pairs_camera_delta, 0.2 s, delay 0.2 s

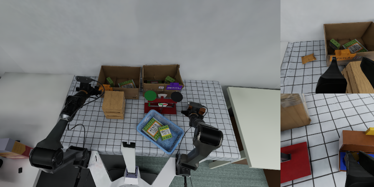R 360 124 1079, 20 -18 96, 96 25 -15, 16. L -281 -43 925, 12 -37 92, 99 15 -7, 48. Camera 1026, 2 -54 -84

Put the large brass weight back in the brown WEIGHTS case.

R: position x=-3 y=+10 z=+9 rotation rx=-0.9 ry=-0.3 rz=+0.2 grip=-7 | L: position x=+0 y=+0 z=+0 grip=+1
